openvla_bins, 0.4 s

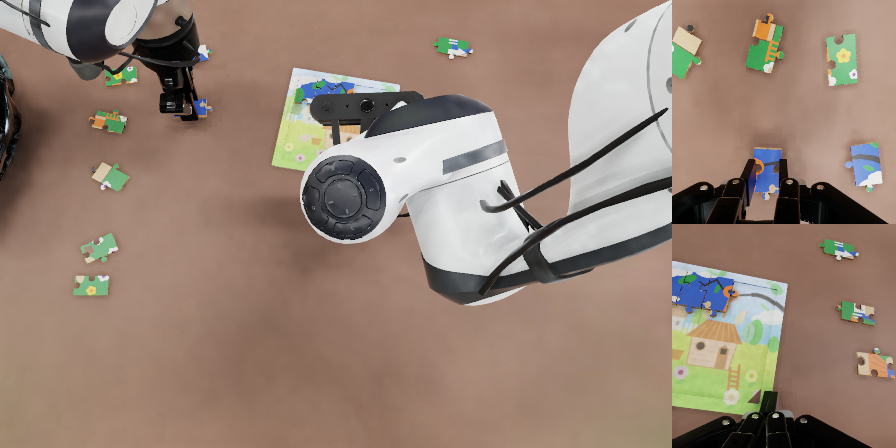R 62 -64 920, 15 -12 98, 99 -2 -15, 0. L -191 -155 934, 1 42 91, -5 -91 42, 23. Camera 866, 1 -33 -94

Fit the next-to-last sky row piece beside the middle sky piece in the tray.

128 128 128 128 128 128 0 153 124 125 128 146 176 38
